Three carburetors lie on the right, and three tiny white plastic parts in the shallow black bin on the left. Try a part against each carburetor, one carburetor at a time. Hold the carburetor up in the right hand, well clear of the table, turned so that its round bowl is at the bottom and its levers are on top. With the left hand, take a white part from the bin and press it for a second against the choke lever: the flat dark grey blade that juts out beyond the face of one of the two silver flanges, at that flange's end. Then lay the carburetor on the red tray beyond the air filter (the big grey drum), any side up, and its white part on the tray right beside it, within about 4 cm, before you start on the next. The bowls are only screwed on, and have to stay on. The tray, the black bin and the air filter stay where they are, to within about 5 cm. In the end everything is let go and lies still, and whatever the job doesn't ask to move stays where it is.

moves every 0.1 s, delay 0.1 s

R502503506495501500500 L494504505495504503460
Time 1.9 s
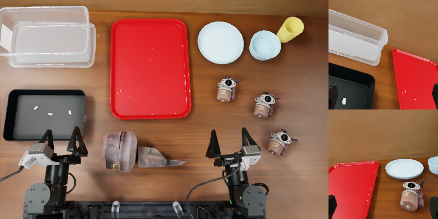C576 R553665278489505599599513511093 L432669276497511599594466506093

R503506512489502500500 L489508509490507506460
R504506517486503500500 L489509512485512509460
R505494518489503499500 L496498513486519511468
R507488519491505499500 L497485516490522513480
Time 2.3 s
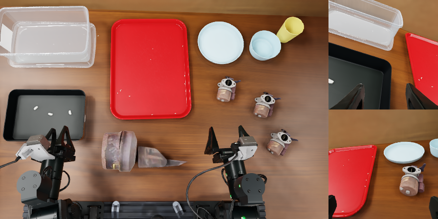C576 R553672281489522597599514508093 L426678278497530595594470512034

R508489520490505499500 L496483518491523514495
R509490521490506499500 L495486518491523515500
R509491521490506499500 L491489518491522515500
R509493521490506499500 L488489519491521516500
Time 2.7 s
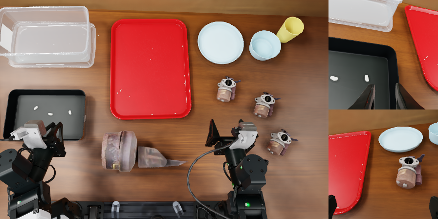C576 R554674287492539592599514503093 L423681282511550586597478500022

R509492522490506499500 L485489520492520517500
R509492523490506499500 L482489521492519517500
R509491524490506499500 L479490521492518517500
R509492524490506499500 L477492522491518517500
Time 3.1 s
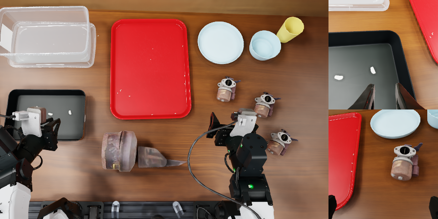C576 R556677291495553584599513498093 L421684285520565573598484487022

R508491525490506499500 L475494522490517518500
R509492525490506499500 L473496522490516518500
R509492525490506499500 L473498522490516518500
R509493525490506499500 L474499521489516517500
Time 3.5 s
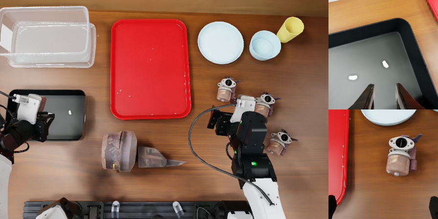C576 R557681297498570571599510492093 L414686290523581554595492471022

R510493526490507499500 L476500522488517517500
R510495526490507499500 L476501522487517517500
R510496526491507499500 L475502522487517517500
R511497525490507499500 L474503521487516516500
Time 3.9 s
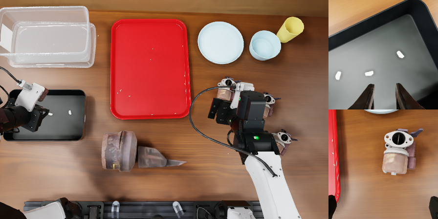C576 R558683303501582557599508487093 L408689294520592534590496457022

R511498525490507498500 L474504520487516516500
R511500526490507498500 L474505519486516515500
R511501525490507498500 L474506517486516515500
R510499519495506498500 L479503515492512512500
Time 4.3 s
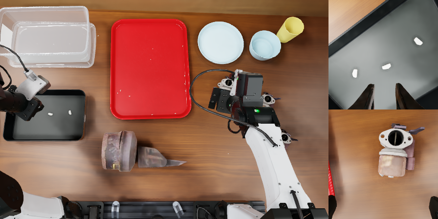C576 R559686308504591542598504483093 L402692298512598513583497444022

R510498518496506498500 L481503512494510510500
R510499515495506498500 L483502509494508509500
R509500517495506498500 L483503510494508508500
R509500514497505498500 L487503509496507506500
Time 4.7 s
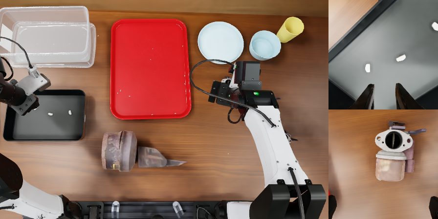C576 R560688311505595532598501480093 L397695299504600502577498436022

R509499514500504498500 L489502508499505504500
R509499513502504498500 L490501507500503503500
R508501512502504499500 L490501507501502502500
R508502513502504499500 L489502507
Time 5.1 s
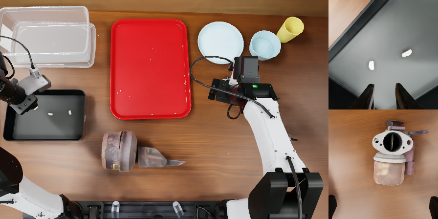C576 R561690312506596528598500479093 L395697299501600498574498433022

R508501513503503499500 L489502508
R508499512503503499500 L490501507
R507496511503503499500 L490500506
R506496509502503499500 L491499507
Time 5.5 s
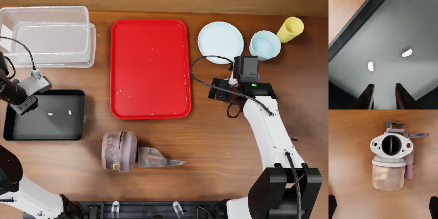C576 R561692313506596528598500478093 L395698299502600497573497432022

R506496510503502499500 L491498507
R506496510503502499500 L491498507
R506496509503502499500 L491498507
R505496508502502499500 L492498507
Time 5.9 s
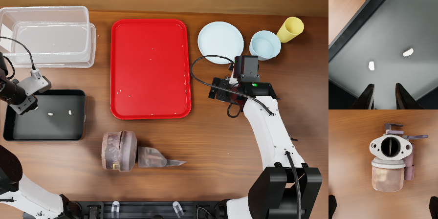C576 R562692314506595529598500478093 L394698299501600497573497432022

R504497505 L495499505
R502498503 L498499503
hold
hold
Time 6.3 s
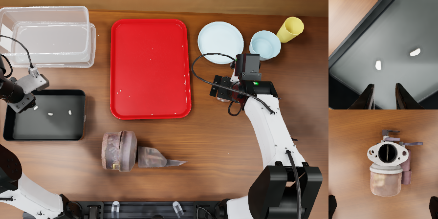C576 R563691315507595530597500477093 L393698301501600499573499432022

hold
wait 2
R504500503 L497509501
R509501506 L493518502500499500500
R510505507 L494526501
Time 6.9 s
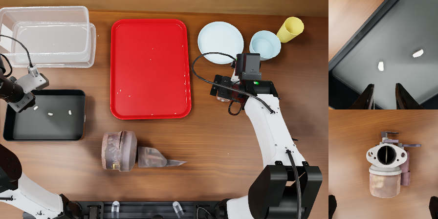C576 R564691316508595531597500475093 L392698302500600500574500432022

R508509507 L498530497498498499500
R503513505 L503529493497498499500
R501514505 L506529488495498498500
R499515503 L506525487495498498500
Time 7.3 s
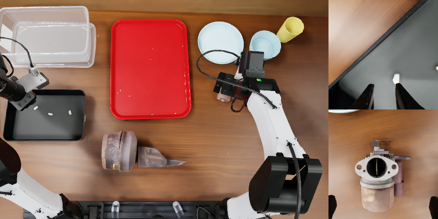C576 R567694319509595531596500473093 L389705305498600503574503433022

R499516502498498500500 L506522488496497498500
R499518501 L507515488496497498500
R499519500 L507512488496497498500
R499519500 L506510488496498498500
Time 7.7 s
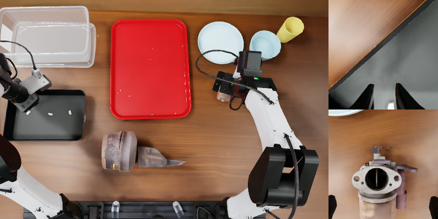C576 R567698321509595531596500473093 L389709305498600502574503433022

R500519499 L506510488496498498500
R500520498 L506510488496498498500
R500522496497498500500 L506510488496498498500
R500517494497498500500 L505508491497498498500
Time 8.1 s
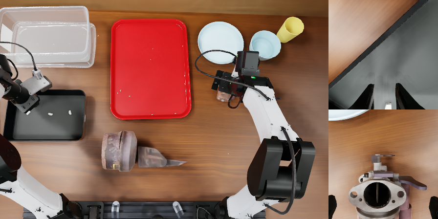C576 R567702324509594533596500473093 L390711303499600501575501434022

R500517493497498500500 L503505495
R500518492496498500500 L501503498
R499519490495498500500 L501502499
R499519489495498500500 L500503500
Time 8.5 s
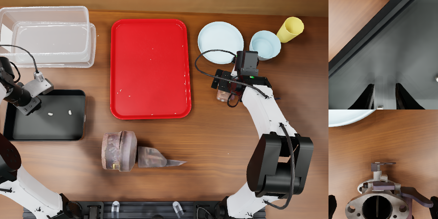C576 R568704326509594534596500473093 L391712302500600499576499435022

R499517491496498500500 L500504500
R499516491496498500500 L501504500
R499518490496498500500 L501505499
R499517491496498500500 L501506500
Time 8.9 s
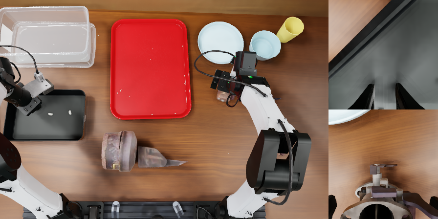C576 R568707327509594534596500473093 L391713302500600499576499435022

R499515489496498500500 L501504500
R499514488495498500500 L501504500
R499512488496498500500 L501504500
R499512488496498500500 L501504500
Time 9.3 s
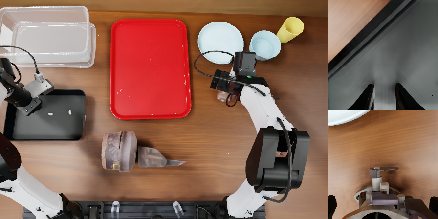C576 R568708327509594534596500473093 L391713302500600499576499435022

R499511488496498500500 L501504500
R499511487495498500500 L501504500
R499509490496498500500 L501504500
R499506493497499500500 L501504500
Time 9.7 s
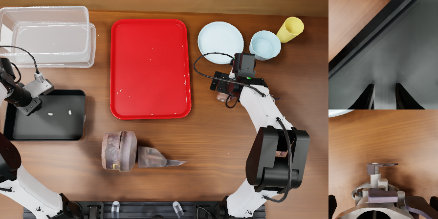C576 R568710326509594532596500473093 L391713302500600499576499435022

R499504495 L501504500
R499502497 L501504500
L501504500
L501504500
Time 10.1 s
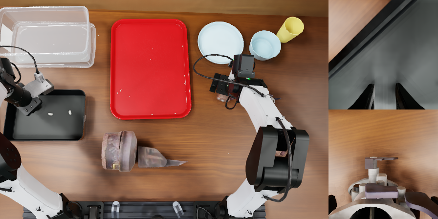C576 R568711325509595530597499474093 L391713302500600499576499435022

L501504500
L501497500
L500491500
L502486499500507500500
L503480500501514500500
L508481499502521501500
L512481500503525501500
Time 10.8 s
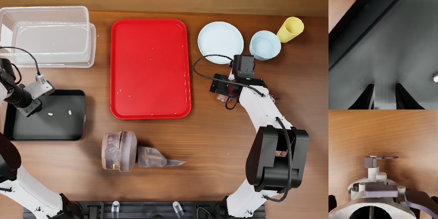C576 R568711324509595530597499474093 L391713300501600496573497431022

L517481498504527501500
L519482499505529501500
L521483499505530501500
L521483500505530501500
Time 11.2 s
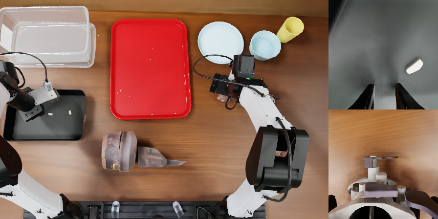C576 R568711324509595530597499474093 L395713296502600495556494417022

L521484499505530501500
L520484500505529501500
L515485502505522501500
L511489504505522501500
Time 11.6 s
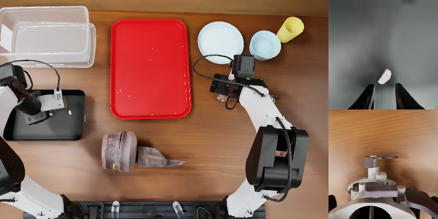C576 R568711324509595530597499474093 L401712293502600494534494406022

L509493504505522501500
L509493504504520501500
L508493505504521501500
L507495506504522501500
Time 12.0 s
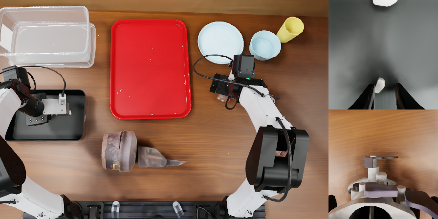C576 R568711324509595530597499474093 L402713293501600495519495402022

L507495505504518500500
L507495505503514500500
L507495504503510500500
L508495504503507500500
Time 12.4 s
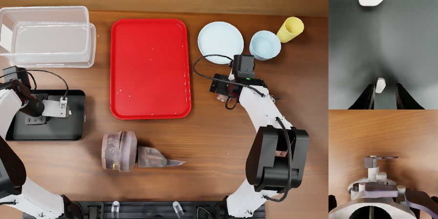C576 R568711324509595530597499474093 L402713293500600497507497400022

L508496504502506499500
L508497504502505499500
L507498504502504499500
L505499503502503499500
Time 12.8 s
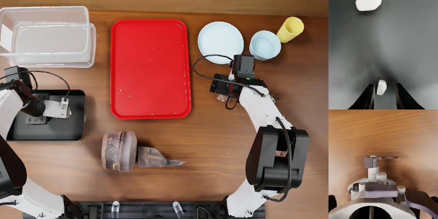C576 R568711324509595530597499474093 L403713294499600497503497400022

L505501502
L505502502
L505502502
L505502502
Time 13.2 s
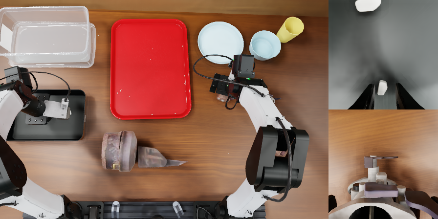C576 R568711324509595530597499474093 L403713294499600498502498400022

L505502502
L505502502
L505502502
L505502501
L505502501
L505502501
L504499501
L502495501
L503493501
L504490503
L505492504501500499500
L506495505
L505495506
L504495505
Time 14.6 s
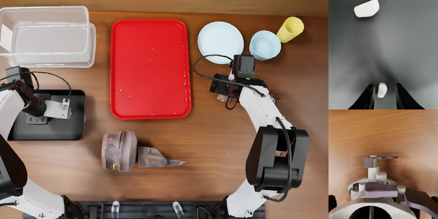C576 R568711324509595530597499474093 L404713294499600498500498400022

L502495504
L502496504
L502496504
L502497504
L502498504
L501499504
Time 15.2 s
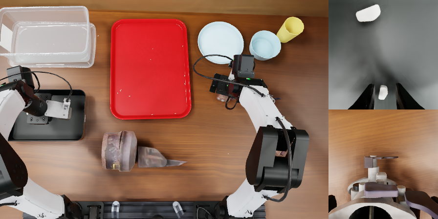C576 R568711324509595530597499474093 L404713294500600498500498400022

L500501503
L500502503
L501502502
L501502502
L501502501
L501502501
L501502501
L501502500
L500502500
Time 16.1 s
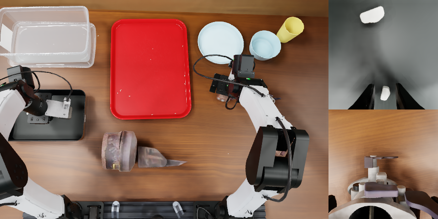C576 R568711324509595530597499474093 L404713295500600499501499400022

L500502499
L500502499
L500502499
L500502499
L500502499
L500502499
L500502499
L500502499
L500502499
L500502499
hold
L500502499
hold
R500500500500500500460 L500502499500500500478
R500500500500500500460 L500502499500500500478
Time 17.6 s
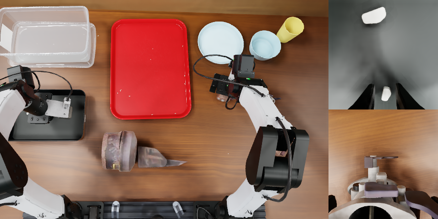C576 R568711324509595530597499474082 L404713295500600499501499400014

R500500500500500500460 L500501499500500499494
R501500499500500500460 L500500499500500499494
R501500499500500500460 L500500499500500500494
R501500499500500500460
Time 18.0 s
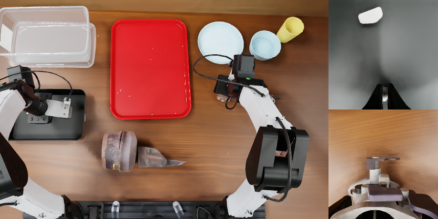C576 R568711325509595530597499474063 L404713295500600499501499400007

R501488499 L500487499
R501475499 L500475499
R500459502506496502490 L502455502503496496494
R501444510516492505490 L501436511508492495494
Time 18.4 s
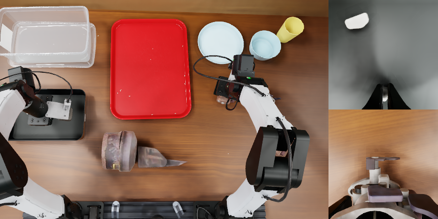C576 R567711322508596525597498475063 L406713291502600493501493400007

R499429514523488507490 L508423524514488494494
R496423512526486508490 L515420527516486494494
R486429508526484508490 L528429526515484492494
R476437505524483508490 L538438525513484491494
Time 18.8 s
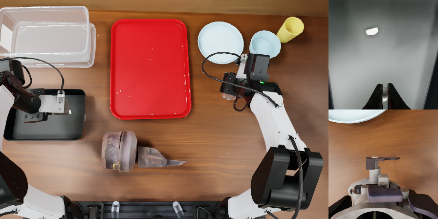C576 R568696324499591541598508483063 L410696293511599497511496401007

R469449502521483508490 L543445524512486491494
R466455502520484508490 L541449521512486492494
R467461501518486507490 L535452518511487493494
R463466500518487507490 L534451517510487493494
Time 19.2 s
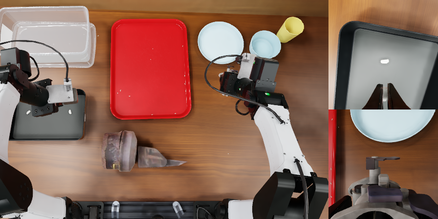C576 R561686325486582555598518498063 L423687298520598504523500403007

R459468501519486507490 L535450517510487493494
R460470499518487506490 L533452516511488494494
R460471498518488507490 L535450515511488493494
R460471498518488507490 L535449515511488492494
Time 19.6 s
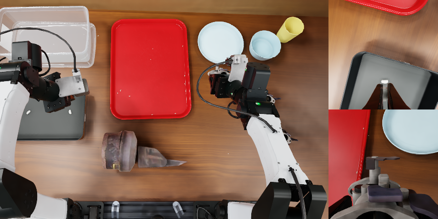C576 R551683325475572564597522513063 L434680302526596510533501405007

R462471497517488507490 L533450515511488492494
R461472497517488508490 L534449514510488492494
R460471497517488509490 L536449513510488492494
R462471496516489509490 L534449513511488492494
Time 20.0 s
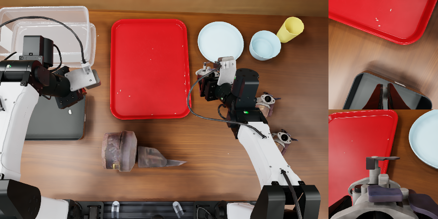C576 R540681325464561571593524527063 L445673305531594515542500409007

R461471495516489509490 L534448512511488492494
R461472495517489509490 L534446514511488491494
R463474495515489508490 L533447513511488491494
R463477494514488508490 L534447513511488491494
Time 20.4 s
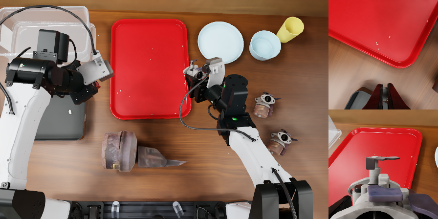C576 R529677325453546575588524540063 L457666308535591521550500414007

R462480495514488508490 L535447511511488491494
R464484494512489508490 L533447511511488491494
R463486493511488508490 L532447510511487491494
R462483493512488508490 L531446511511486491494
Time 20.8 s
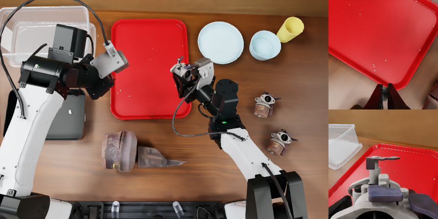C576 R518673325442531575582522553063 L469659312540587528558499419007

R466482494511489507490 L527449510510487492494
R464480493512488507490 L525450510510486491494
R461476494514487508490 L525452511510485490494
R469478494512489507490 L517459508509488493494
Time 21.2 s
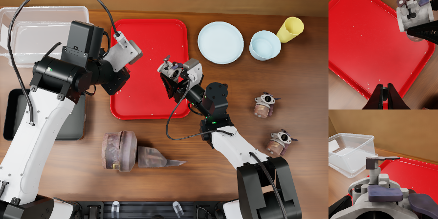C576 R507670325433518572574519565063 L480651315544582537566498425007

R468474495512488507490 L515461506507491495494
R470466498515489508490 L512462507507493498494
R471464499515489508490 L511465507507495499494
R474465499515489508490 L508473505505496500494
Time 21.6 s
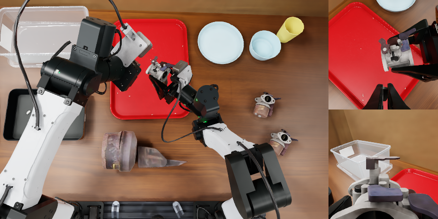C576 R499669323425509566566516573063 L486645317546578542571497429007

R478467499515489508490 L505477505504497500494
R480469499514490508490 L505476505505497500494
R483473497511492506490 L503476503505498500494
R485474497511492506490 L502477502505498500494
